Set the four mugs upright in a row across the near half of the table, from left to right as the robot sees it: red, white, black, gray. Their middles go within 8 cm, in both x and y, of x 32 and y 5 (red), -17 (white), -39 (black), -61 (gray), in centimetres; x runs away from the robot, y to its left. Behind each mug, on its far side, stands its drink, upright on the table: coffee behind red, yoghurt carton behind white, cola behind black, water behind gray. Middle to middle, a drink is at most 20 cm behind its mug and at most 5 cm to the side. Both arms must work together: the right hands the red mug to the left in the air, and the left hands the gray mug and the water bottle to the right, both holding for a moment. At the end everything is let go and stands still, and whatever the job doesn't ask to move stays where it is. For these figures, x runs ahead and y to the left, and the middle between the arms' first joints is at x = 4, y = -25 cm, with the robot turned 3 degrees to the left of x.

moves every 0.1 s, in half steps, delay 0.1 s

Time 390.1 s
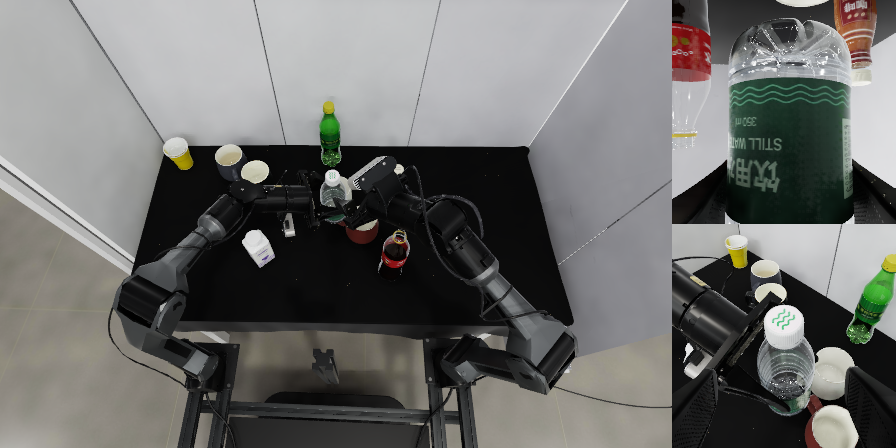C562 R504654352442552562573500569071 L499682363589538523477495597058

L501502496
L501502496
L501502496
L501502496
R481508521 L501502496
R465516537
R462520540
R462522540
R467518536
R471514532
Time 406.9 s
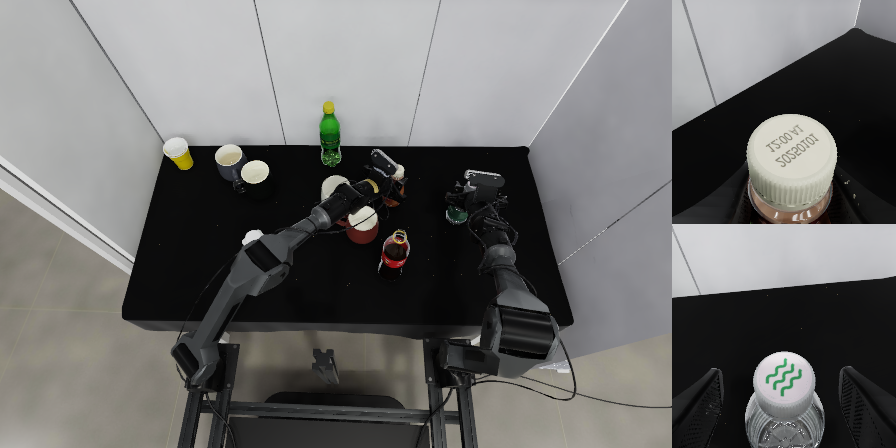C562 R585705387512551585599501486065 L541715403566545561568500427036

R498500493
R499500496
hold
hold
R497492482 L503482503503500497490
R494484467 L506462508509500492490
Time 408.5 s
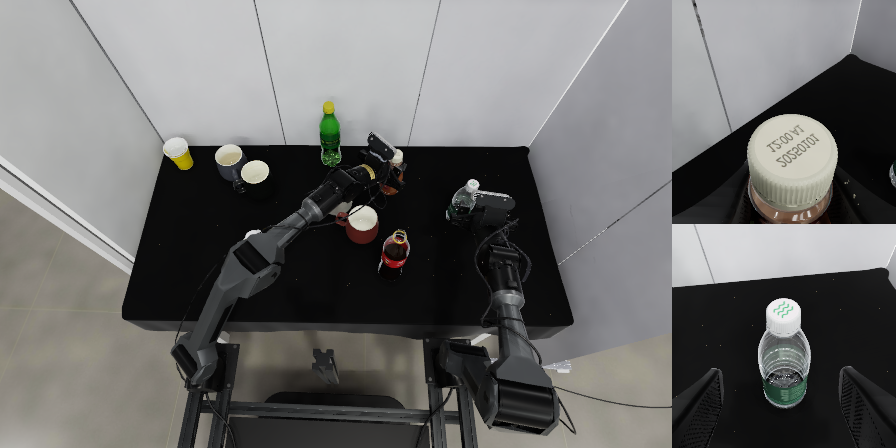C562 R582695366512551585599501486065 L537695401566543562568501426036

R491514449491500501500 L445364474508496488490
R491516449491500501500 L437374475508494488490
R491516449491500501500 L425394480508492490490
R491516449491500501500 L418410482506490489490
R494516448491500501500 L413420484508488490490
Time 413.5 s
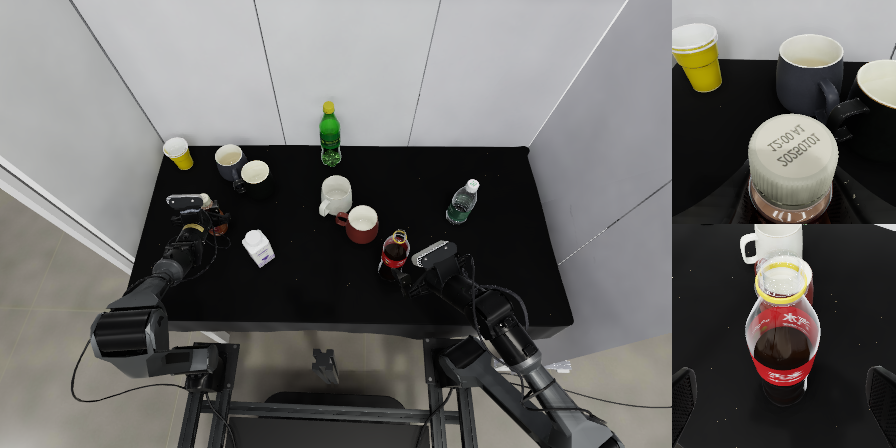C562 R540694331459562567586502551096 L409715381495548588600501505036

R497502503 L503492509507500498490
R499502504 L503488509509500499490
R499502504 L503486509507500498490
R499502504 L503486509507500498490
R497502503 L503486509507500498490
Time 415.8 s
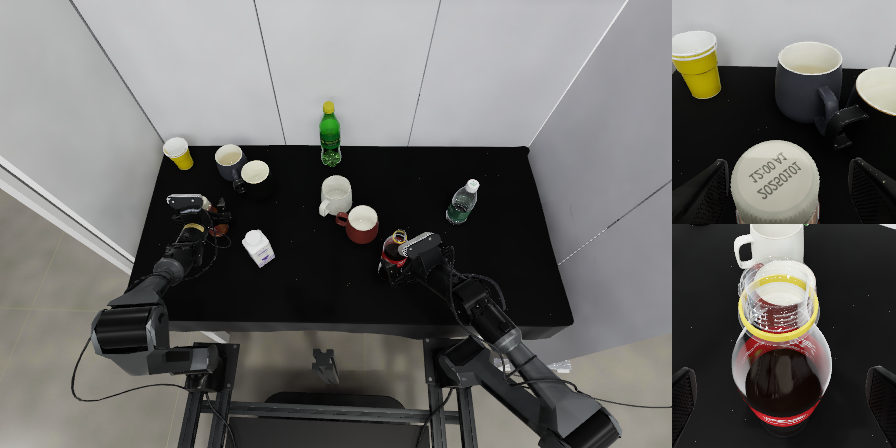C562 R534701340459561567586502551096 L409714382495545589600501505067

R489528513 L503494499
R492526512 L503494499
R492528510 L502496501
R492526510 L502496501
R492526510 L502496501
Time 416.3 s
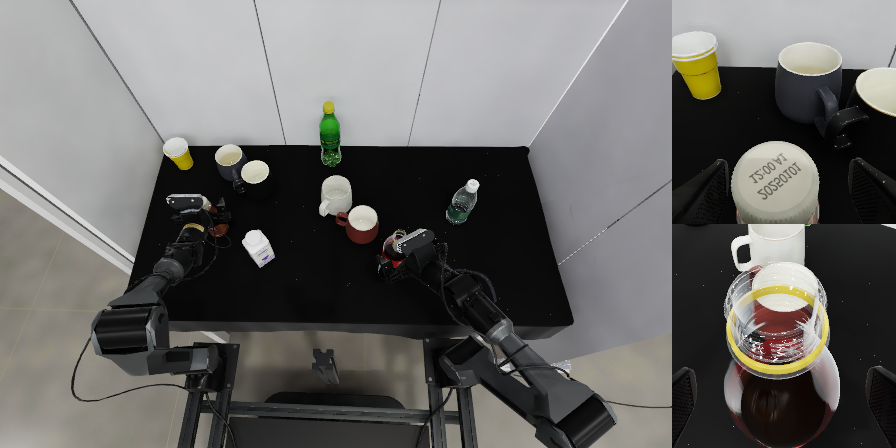C562 R532704343459561568586502551096 L409714382495545589600501505067

R494524506 L500496500
R497520503497496497460 L501496498
R498518499497496497460 L503496499
R499516497497498497460 L503496499
R501516498497500497460 L503496499
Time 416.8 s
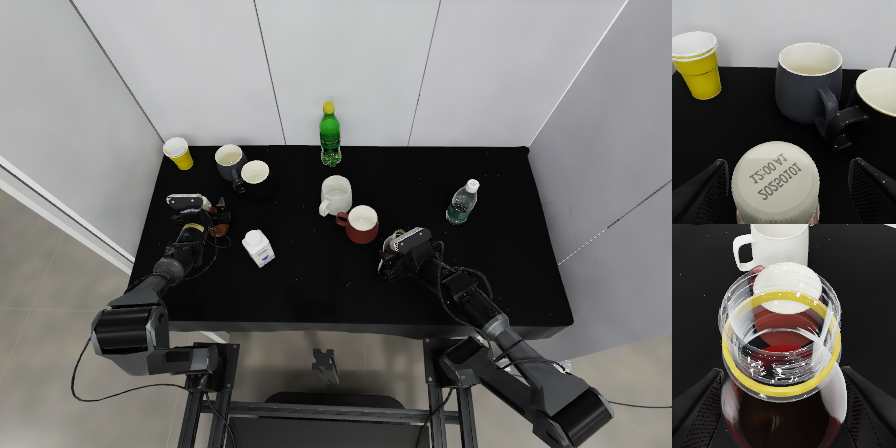C562 R531705344458561567585501552062 L409714382495545589600501505067

R501516498497500497460 L503496499
R501516498497500497460 L503496499
R501516498497498497460 L503496499
R501516498 L502496501
R499516497 L502496501
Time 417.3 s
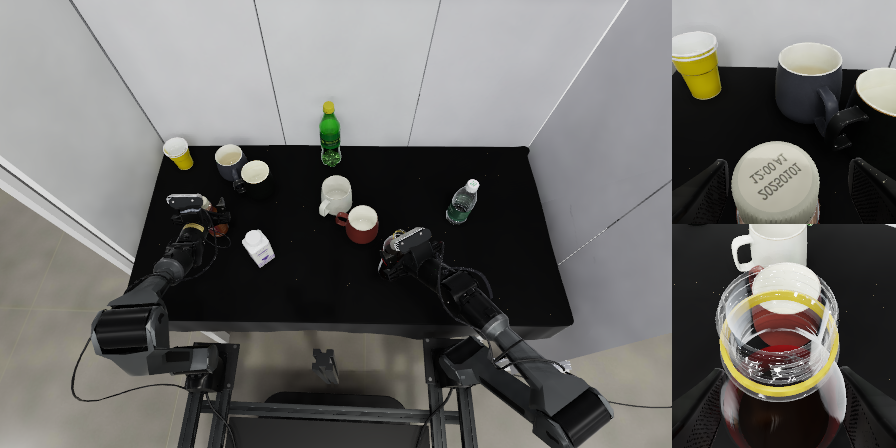C562 R531705344458561567585501552061 L409714382495545589600501505067

R499516497 L503496499
R501516498 L503496499
R501516498 L502496501
R501516498 L500496500
R501516498 L500496500
R499516497 L503496499
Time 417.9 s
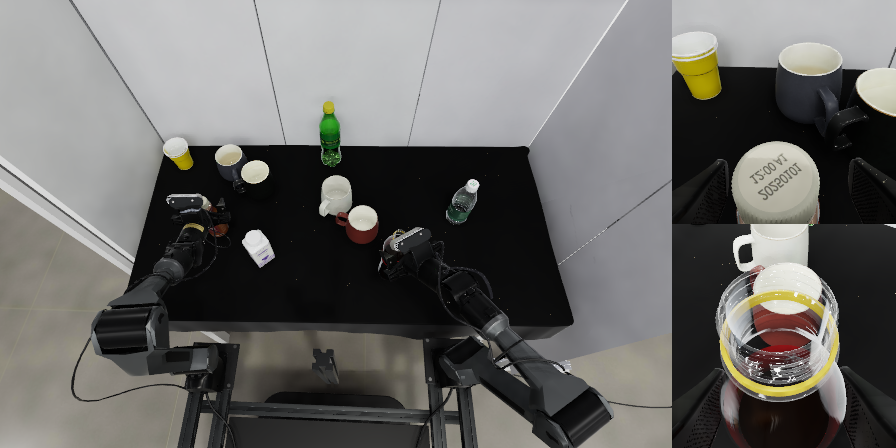C562 R531705344458561567585501552061 L409714382495545589600501505067

R499516497 L503496499
R501516498 L503496499
R501516498 L503496499
R499516497 L503496499
R501516498 L503496499
R501516498
R499516497
R501516498
R501516498
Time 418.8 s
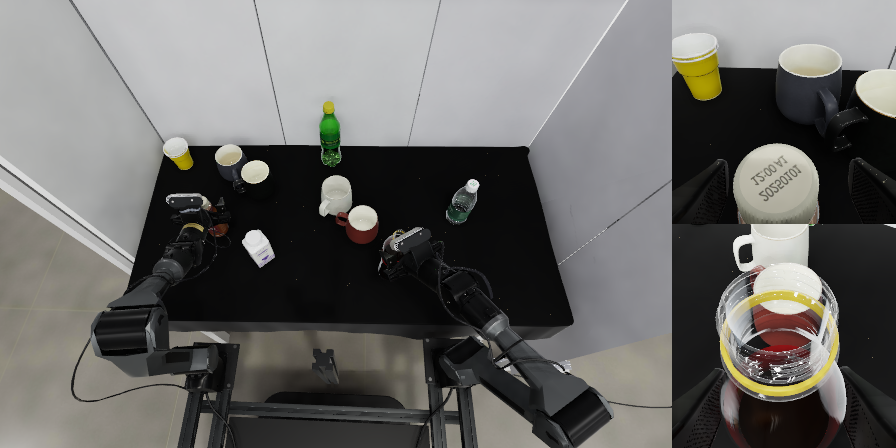C562 R531705344458561567585501552061 L409713382495545589600501505067

R499516497
R500496500502500501490 L500498487
R499476504506500502490 L500496473
R501450509507502504490 L502492450500498500500
R504424514507504504490 L503492434
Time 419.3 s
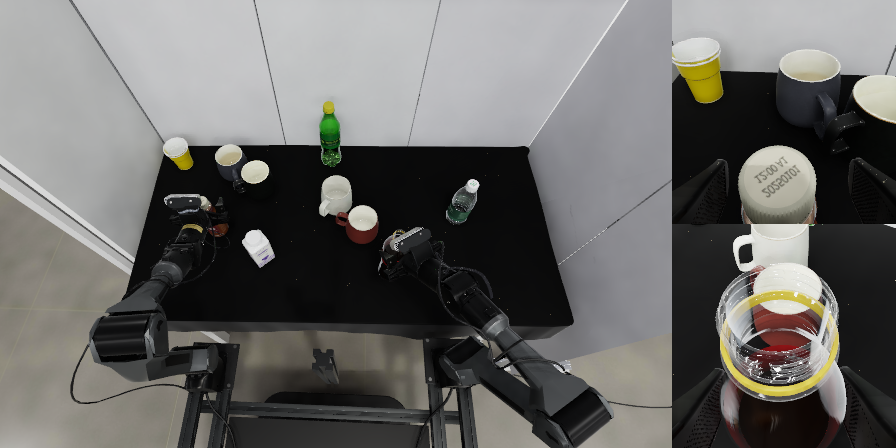C562 R531705344458562566585501552061 L409710379495543590600500506067

R507410517511504506490 L503494434
R521408538513514506490 L502490442
R539420555513522506490 L502488448
R549430564511526506490 L501486452
R552446572511528504490 L500496466
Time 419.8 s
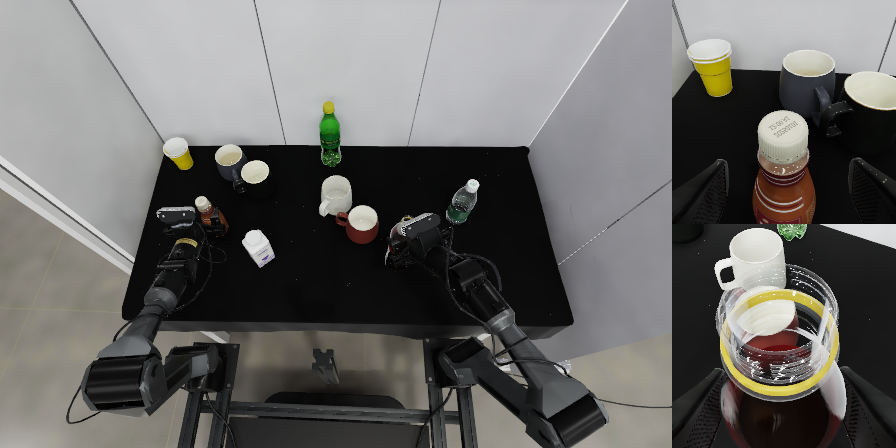C562 R538695351466562571590501543061 L410705368494542590600500506067

R551456576511526504490 L500508481
R552462580511526504490 L499514491
R533460559513518504490 L500514494
R520456568516512503490 L500514494
R512456580516510503490 L498514493
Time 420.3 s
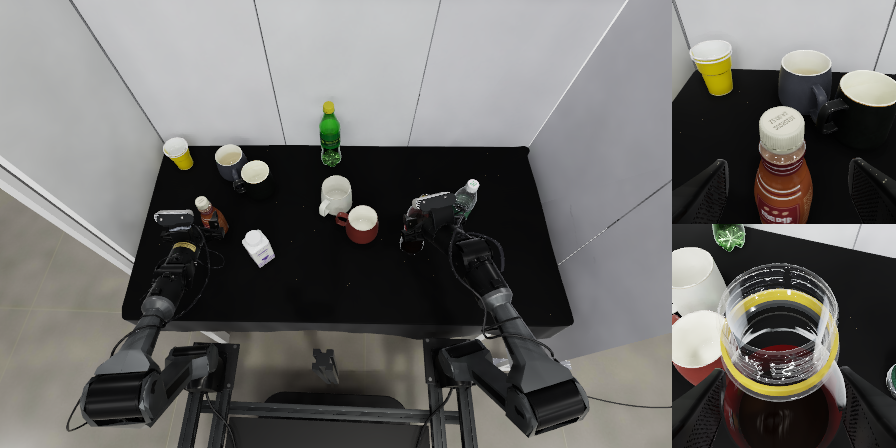C562 R546695362477563574596501529061 L410704366495543590600500506067

R513456597518512504490 L500512494
R497454600518508504490 L499512496
R479452598518502504490 L499512496
R469450595518498504490 L499512496
R458454591518494504490 L499512496
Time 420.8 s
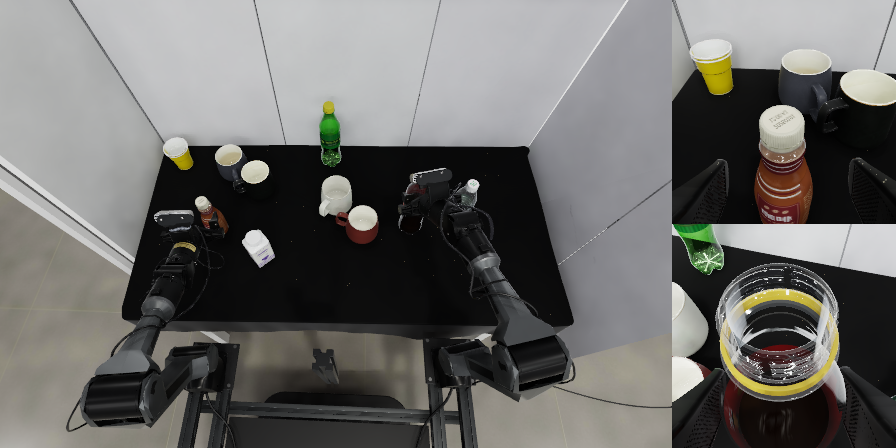C562 R546695379480563575597501524061 L410704366495543590600500506067

R448458588518492504490 L499512496
R441462586518492504490 L499510496
R456460559518494504490 L499508497
R465480550518496504490 L498504499
R471496545518496504490
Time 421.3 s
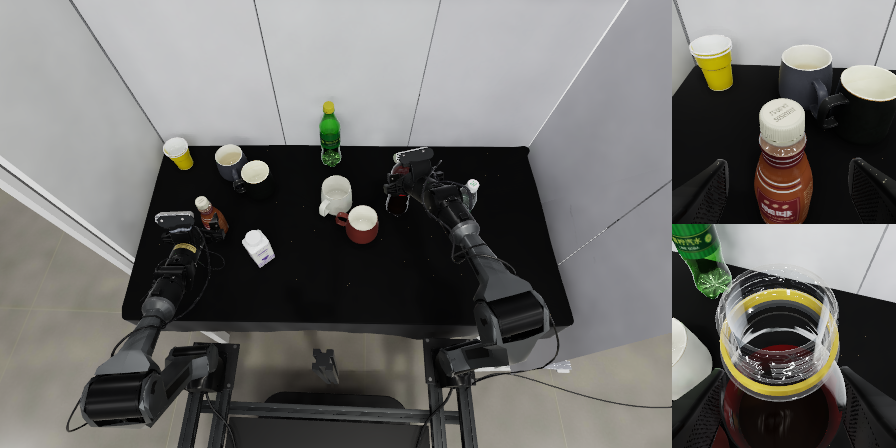C562 R538697392477563574596501528061 L410705366495544590600500506067

R470506547518496504490
R474496536518496504490
R481496519511498504490
R487494508508498502490
R490494505504498501490
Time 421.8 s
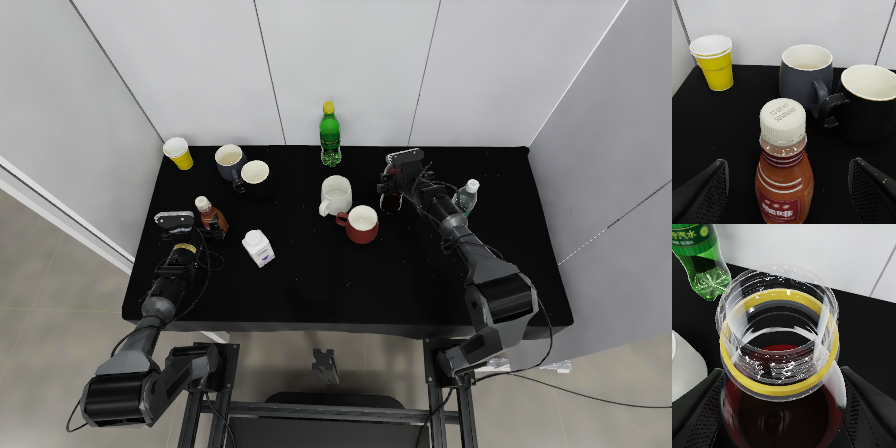C562 R536705397477562575596501529061 L410705366495544590600500506067

R491492503
R492496504504498499490
R491500503502498501490
R491506501
R492512499498498499490
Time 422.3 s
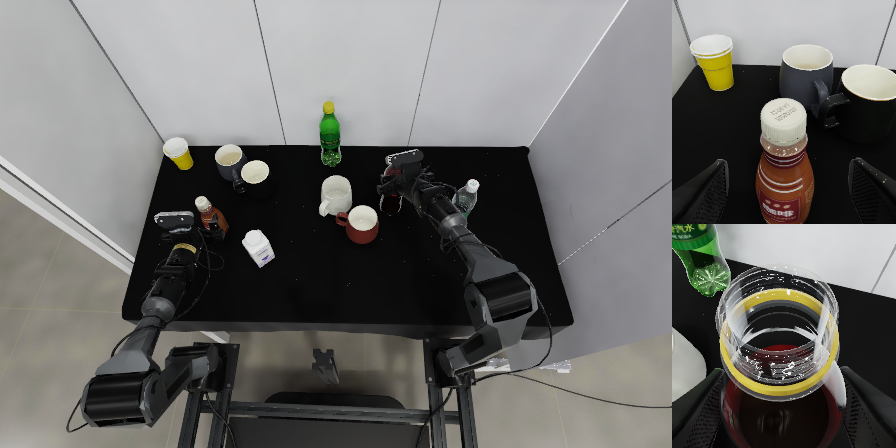C562 R536705397477563574596501529061 L410705366494544590600500506067

R492516499
R492516499
R492516499
R492516499
R492516499
R492516499
R494516498
R495514496
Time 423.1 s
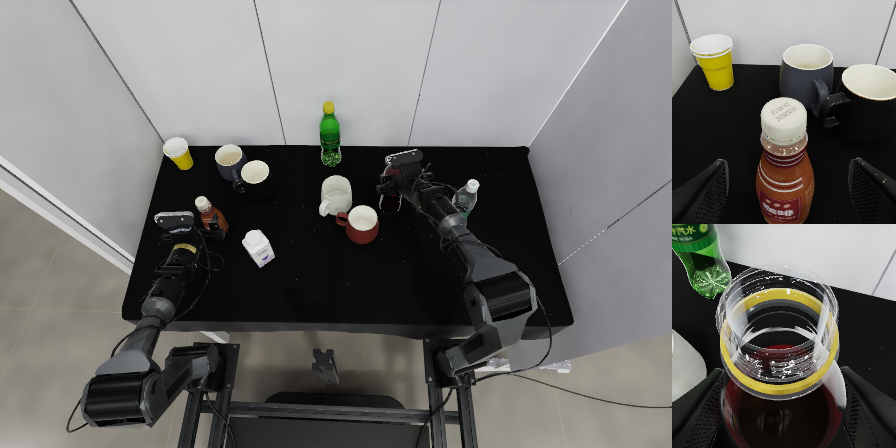C562 R535705397476562575596501530061 L410705365494544590600500506067

R497514495
R497514495
R497514495
R497514495
R497514495
R497514495
R497514495
R497514495
R497512495
R497512495
R499512496
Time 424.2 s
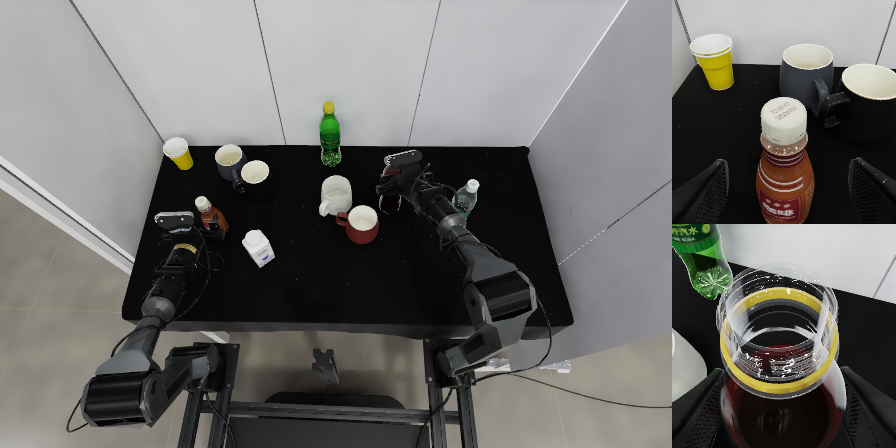C562 R535705397476562575595500530061 L410705365494544590600500506067

R499512496
R499512496494500498534
R499512496494500498534
R499512496494500498528
R503492497500500500508
R504480499
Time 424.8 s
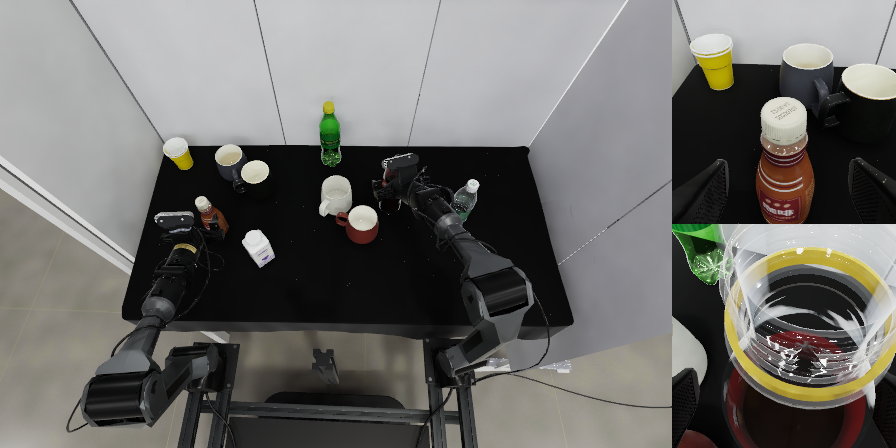C562 R534710397476565572595501531093 L410705365494544590600500506068

R506478500
R506478502
R506476502
R506476502
R509466490
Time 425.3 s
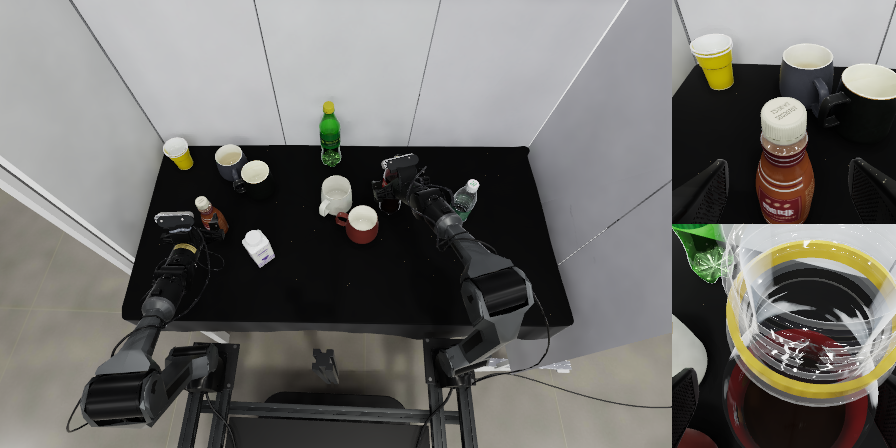C562 R534710396476565572595501531093 L410705365494544590600500506068

R513452479
R519438460504512501500
R522426451504522501500
R523428436501530498500
R522434427497534495500
R522448444499526496500
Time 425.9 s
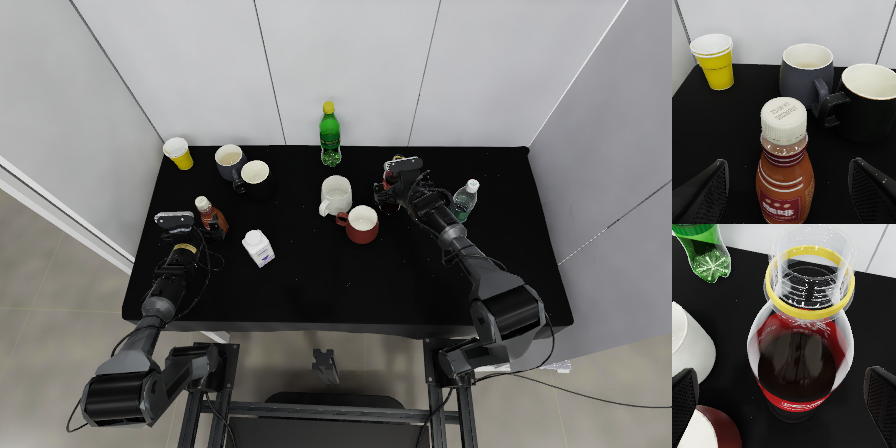C562 R535703387483566573598501522093 L410705365494544590600500506068

R507480452492522491460
R488510452485516489460
R483516455485514489467
R481522462485514489486
R483522469485512489500
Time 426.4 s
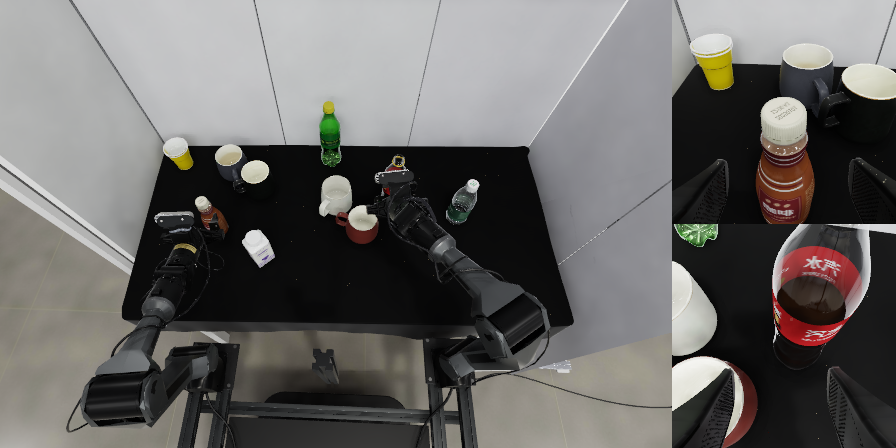C562 R532705376496574567599496511049 L410705365494544590600500506068

R483520475486510491500
R487510483490510492500
R494494492497508497500
R496490494499504497500
R497488497499500497500
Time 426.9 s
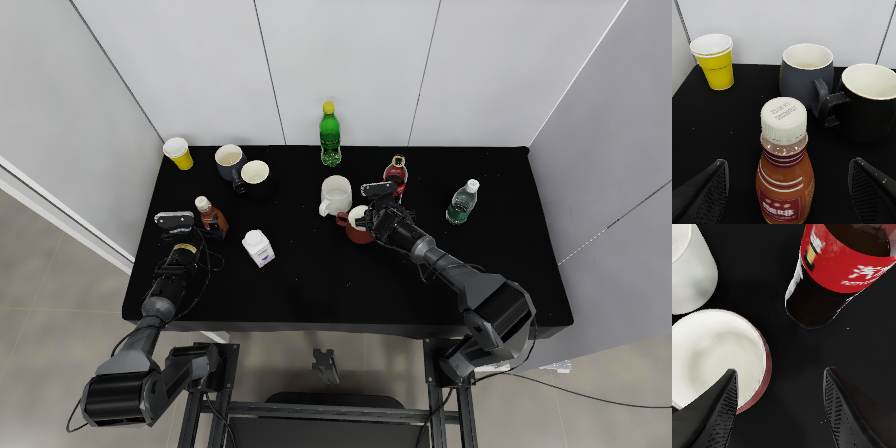C562 R527713370503582557599490509047 L410705365494544590600500506068

R495488496499500497500
R495488496499500497500
R495488496498500499500
R496486499498498499500
R497486497
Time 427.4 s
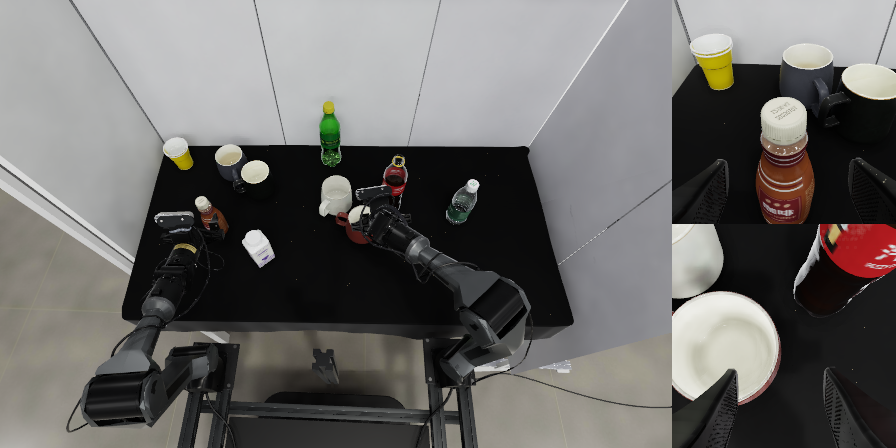C562 R525716369504584554599488511047 L410705365494544590600500506068

R496484499500500500500
R500482500
R503480503
R505476504
R504476506
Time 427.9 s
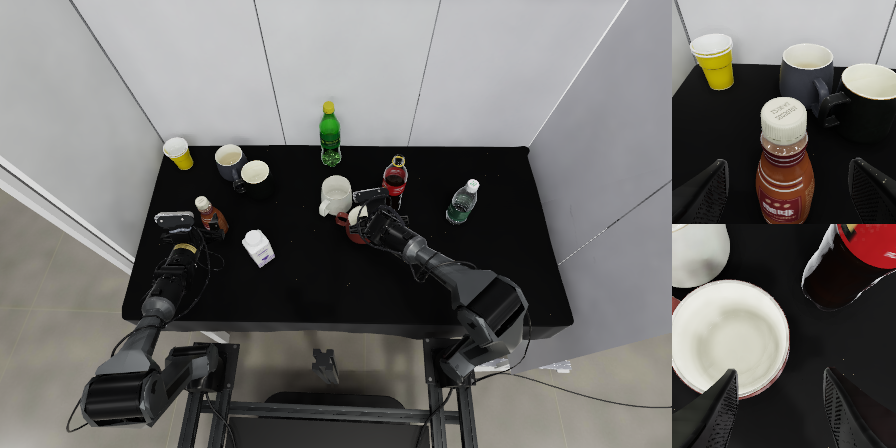C562 R524718368504585553598487513047 L410705365494544590600500506068

R504476506
R504474506
R504474506
R504474506
R504474506
R506474506
R505478504
R505484504
R504486501
R503484503
R503484503
R503484503
R506486502
R506486502
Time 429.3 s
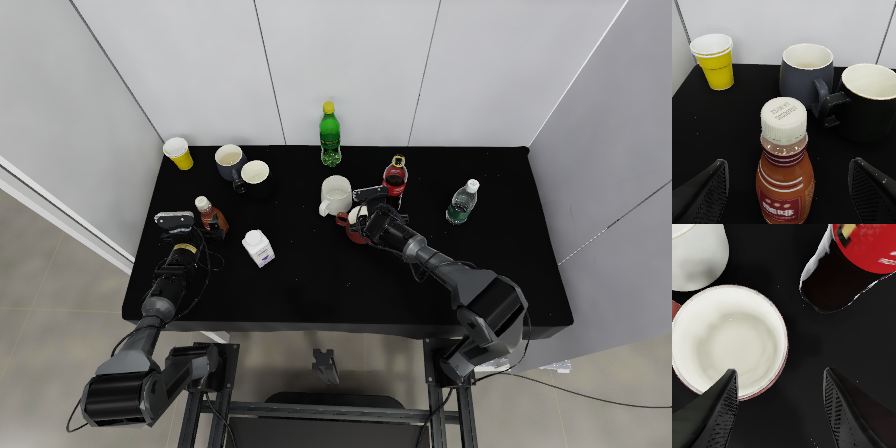C562 R524716368504585553598487512047 L410705365494544590600500506068

R504488501
R504490501
R504492501
R503492503
R503490503
R504490501
R504492501
R504492501
R504492501
R504492501
R504492501
R500516519
R498538533
R495542534
R496544537
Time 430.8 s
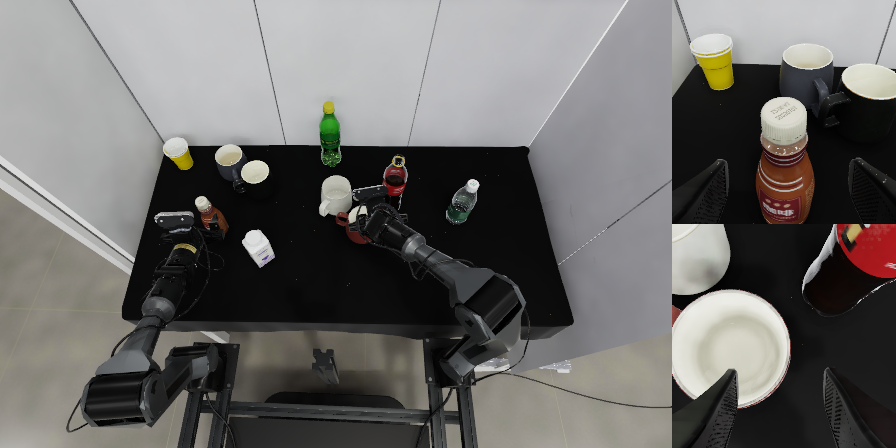C562 R523718370504585553598488512047 L410705365494544590600500506068

R500542534
R501540530
R502536526
R503526518
R503524516
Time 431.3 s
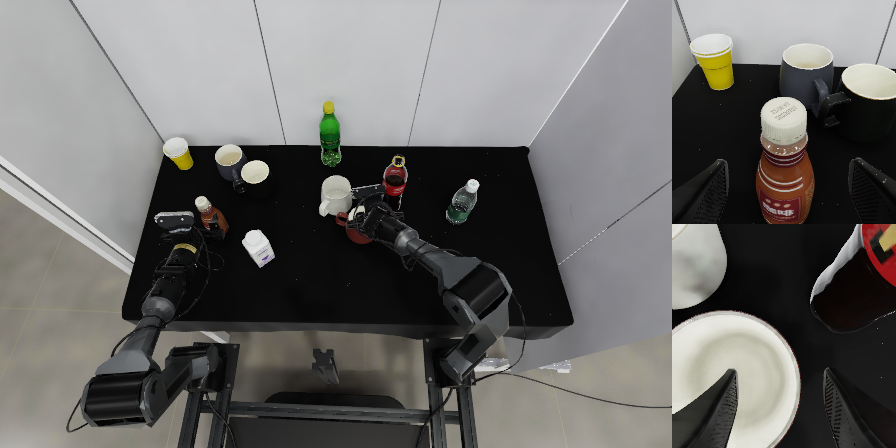C562 R522726375504584554599488512047 L410705365494544590600500506068

R504524514
R506524513
R506524513
R505526512
R505526510
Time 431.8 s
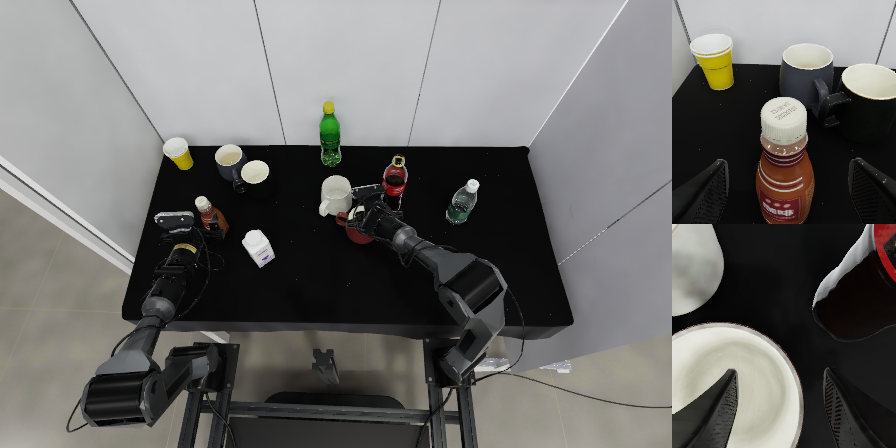C562 R522728377503584554599488512047 L410705365494544590600500506068

R506520506501498498460
R506516502499498497460
R506514502499500497469
R504514499499500497487
R504514499499500497487
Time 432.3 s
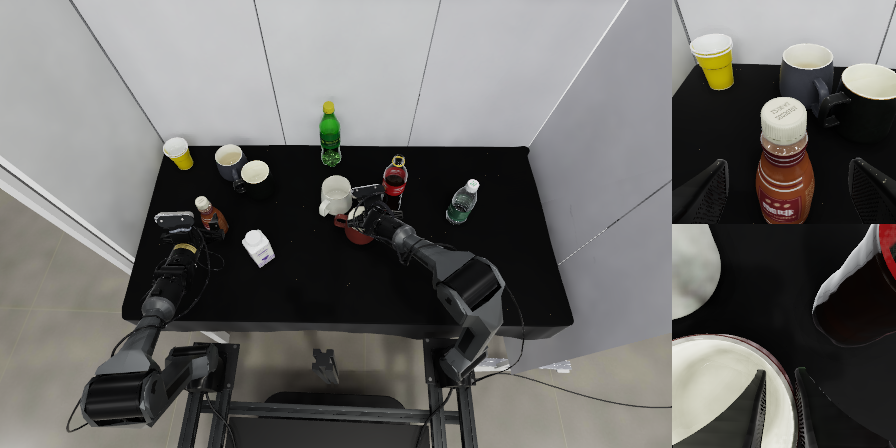C562 R523729378503584554598488512014 L410705365494544590600500506068

R504514499499500497487
R504514499
R504514499
R504514499
R503512499
R503512499
R503512499
R503512499
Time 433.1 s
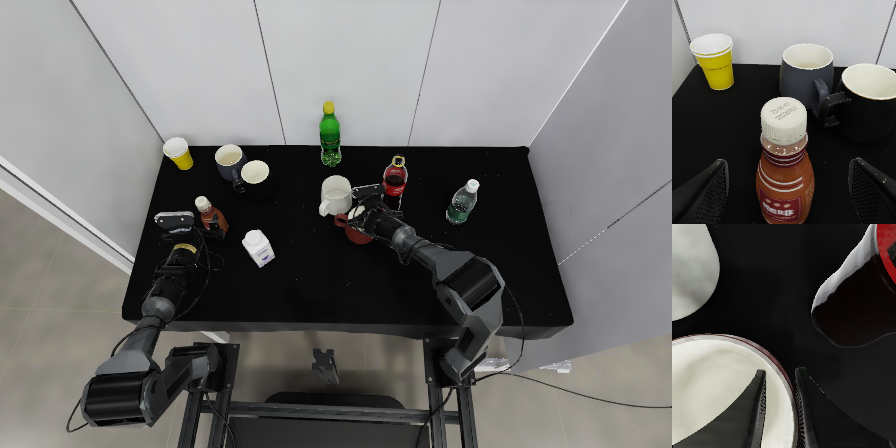C562 R523729379504583555598488512014 L410705365494544590600500506068

R503512499
R503512499
R503512499
R503512499
R503510499
R503510497
R503510497
R499494504502500501490 L523496493498508499500
R497476510505500504490 L547490486494516500500
R496450513509500505490 L568484478490524499500
R494424517513500506490 L580476473487528500500
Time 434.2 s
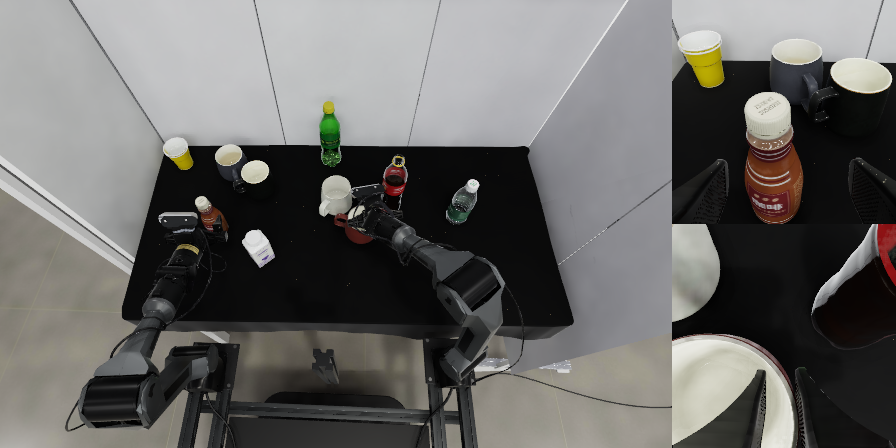C562 R523729379504583555598487512014 L414706364499546589600501501068

R494414519513500506490 L568474478490526499500
R482398509512490508490 L571472475490528499500
R470388495511480510490 L576472472489530501500
R470396490509478511490 L569474474492526499500
R461412483507474511490 L569474470491526501500
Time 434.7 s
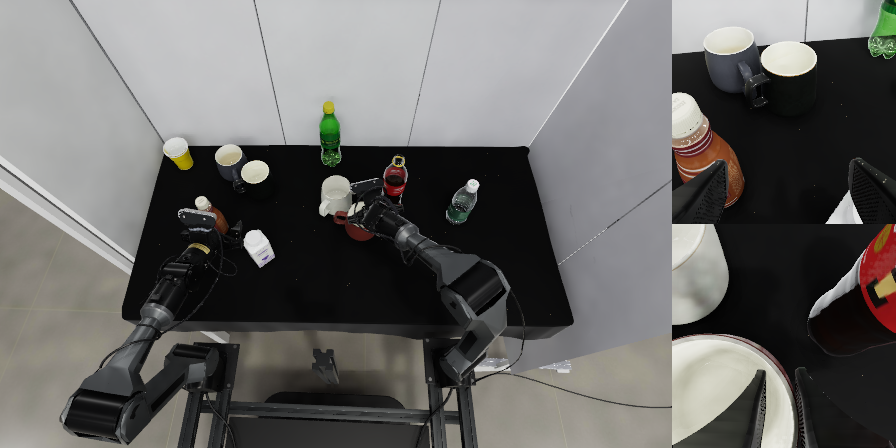C562 R522721378501583555597485521014 L430702359517555582598500480068

R453422476507470511490 L571472462491530501500
R454430479507474511490 L559472467491526501500
R447434474507470511490 L560472458491526503500
R445438469507468511490 L565472450489530503500
R449440475507472511490 L552474456491524501500
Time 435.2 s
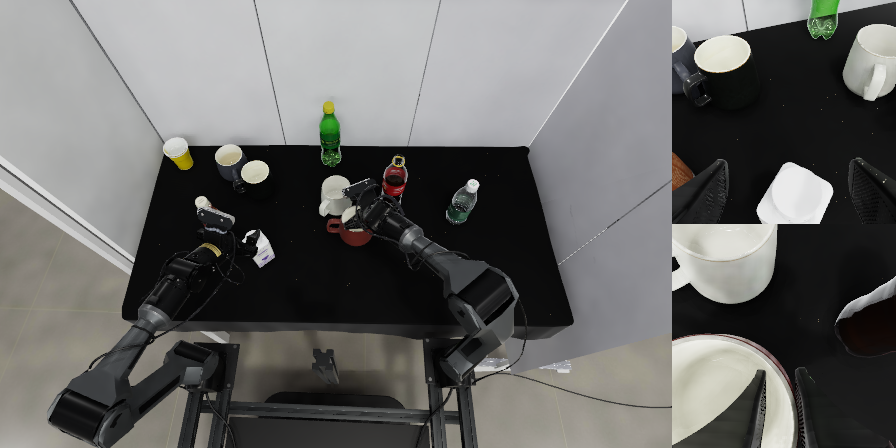C562 R516718374492585552592486537014 L442699353529560574593501463068

R448442473507470511490 L548474450492526504500
R445442468505468510490 L551472439491530503500
R450442473507472511490 L543474447492526504500
R447442470507470511488 L540472442492528504500
R442440466507468511490 L543472434492530506500
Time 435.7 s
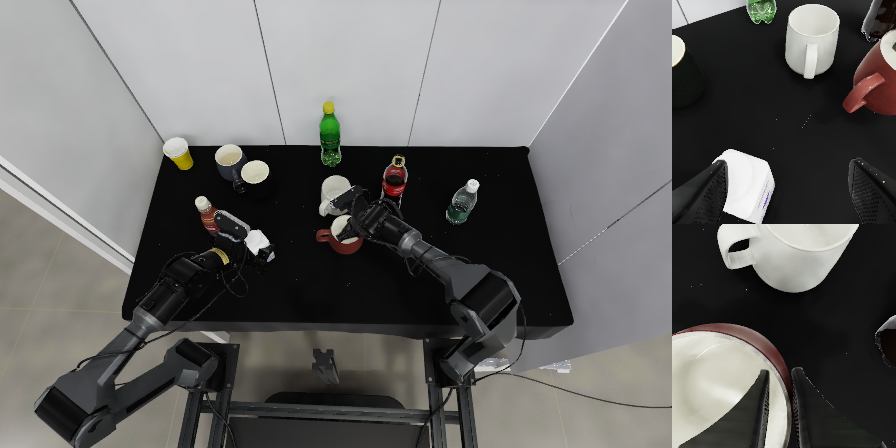C562 R508717367482587546581487557011 L453696343541567562584500445068

R450440473507472511490 L535476444494526504500
R445440469507470511490 L534476440494528504500
R440436466506466513490 L536474434492532506500
R449436475508474513490 L527476448494524504500
R444436471506470513490 L525476449496524505500
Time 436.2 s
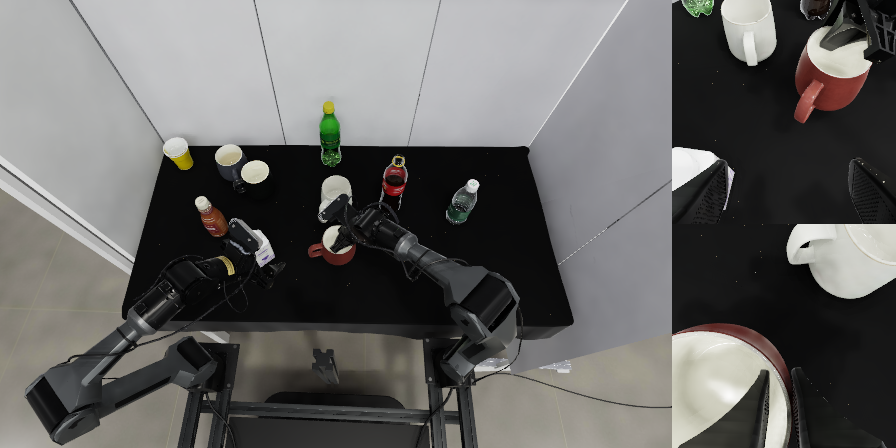C562 R500717360475589538567487573011 L461692331549572549571500429068

R440436466506466513490 L529478444496528507500
R431436459505462510490 L520480458496520505500
R429440454503466511490 L508486475497510501500
R434444457503472511490 L501492490
R452448472505482512490 L500494494
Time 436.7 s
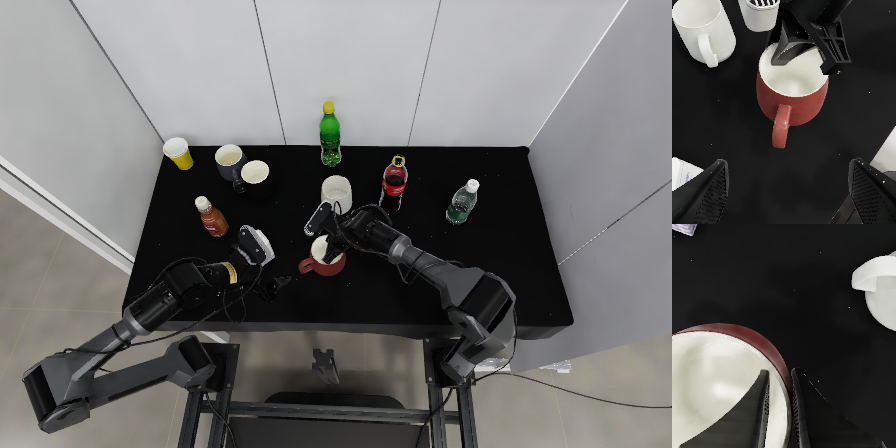C562 R491715352468590530549488586011 L465690325553574542562500422068

R466436489508490515490 L499494496
R473426498511496518490 L499494496
R474420502512498521490 L499494496
R477420501512498521490 L497494495
R477418501512498521490 L497494495
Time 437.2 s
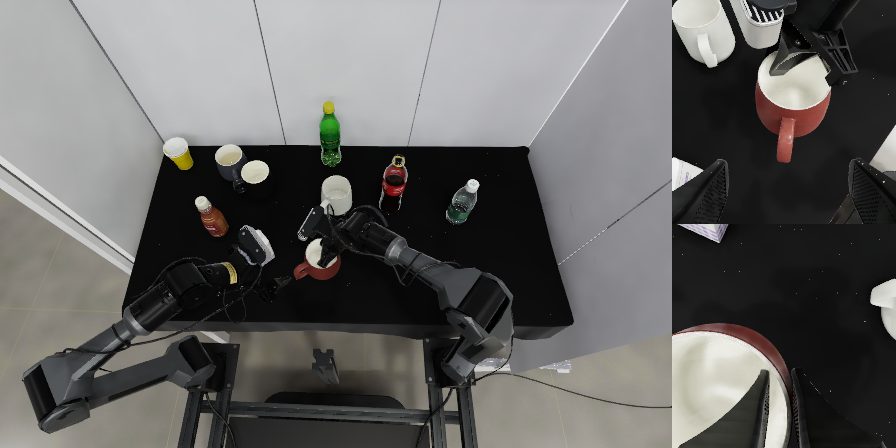C562 R489713351467589530546488588011 L465690325553574542562500422068

R477418501512498521490 L499494496
R479418501512498521490 L499494496
R479418501512498521490 L497496495
R479422500512498521490 L499494496
R482428498510498520490 L499494496
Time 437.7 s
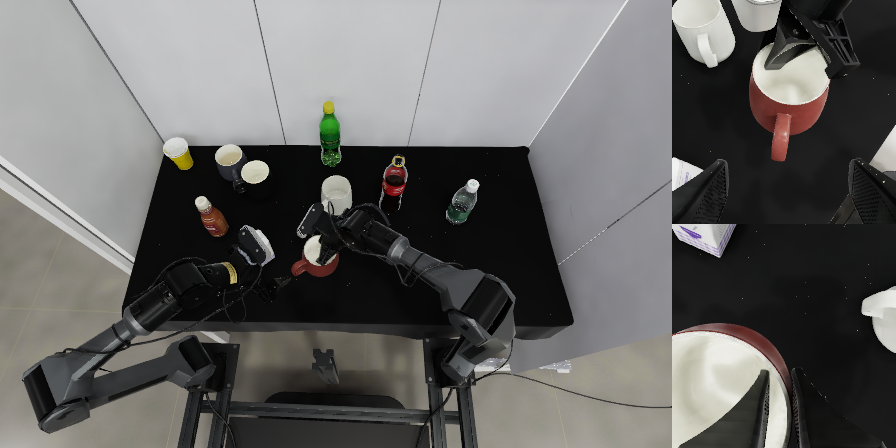C562 R488710352464588532546487588011 L465690325553574542562500422068

R482432498509498518490 L497494495
R482434498509498518490 L497494495
R482436498509498518490 L497494495
R482436498509498518490 L497494495
R482436498509498518490 L499494496
R482436498509498518490 L499494496
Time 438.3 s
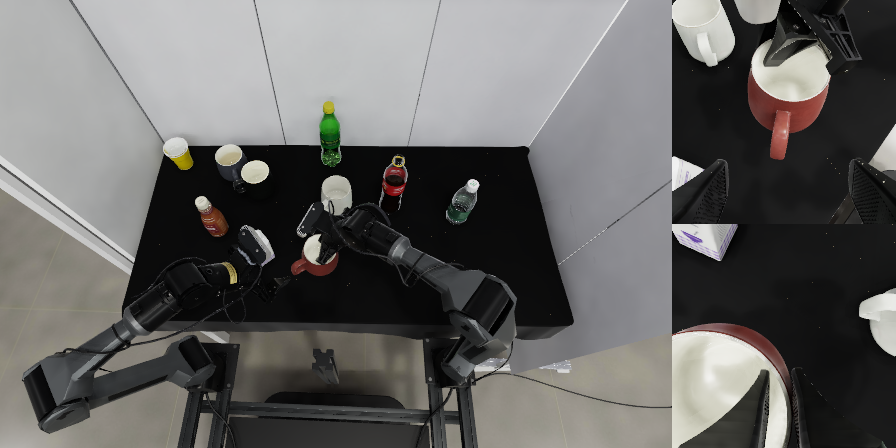C562 R488709352464587532546487588011 L465690324552574542562500422068

R482436498509498518490 L501494498
R484446499508500515490 L501496498
R488464498505500510490 L501496498
R494484498 L499496497
R496494499 L499496497
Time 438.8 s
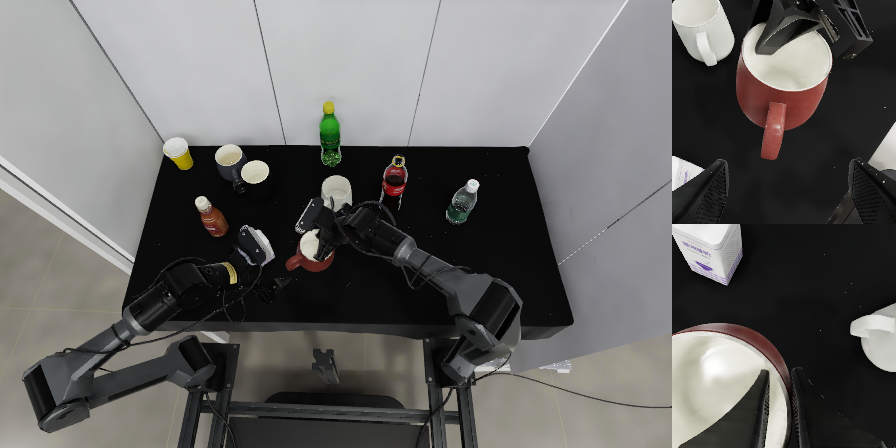C562 R486702352458584535546486588011 L465690324553574541562500421068

R497494501 L501496498
R497494501 L499496497
R498494499 L499496497
R498494499 L501496498
R497494501 L501496498
R497494501 L499496497
R497496501 L499496497
R497496501 L501496498
R497496501 L499496497
R497496501 L492494510500510500500
R497496501 L484490522501522498500
R497496501 L500516527503522499500
R497496501 L523542520501518496500
R498496499 L532560519499510497500
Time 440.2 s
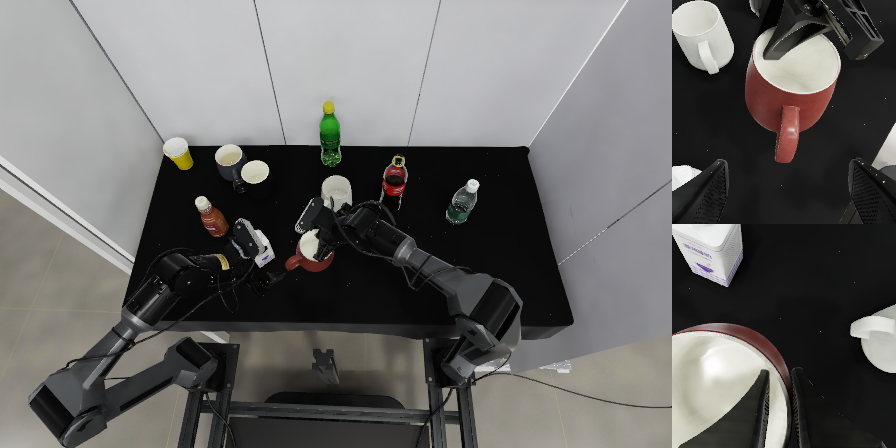C562 R486702352458583536546486588011 L463690328556573538556501417068

L529562522
L527552519
L524544518
L523536514
L518528510
